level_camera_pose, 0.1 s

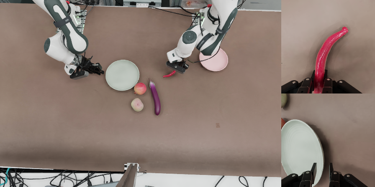R -253 984 469, 55 84 -2, -84 55 3, 29. L 248 1035 526, 1 100 1, -87 0 49, 19. Camera 1051, 0 95 32, 100 0 0
R437746367555584498416555503029 L562759381501600501413500549019

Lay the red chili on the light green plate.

R436745368554584499416554504028 L562759382500600501413500549000
